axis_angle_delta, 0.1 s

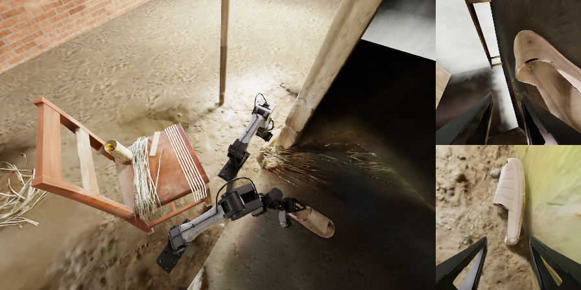R -16 -718 -297, -17 -40 -90, -98 13 13, 70. L -388 -217 -10, -88 -44 -19, 23 -4 -97, 46. Camera -194 230 966, 30 -45 -84, -83 -56 1

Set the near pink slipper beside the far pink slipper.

right position: -0.5 0.5 -0.8; rotation: 0.30 0.80 -0.53 1.5; gripper: 7.0
left position: 0.0 0.0 0.0; rotation: 0.84 -0.54 0.00 0.1
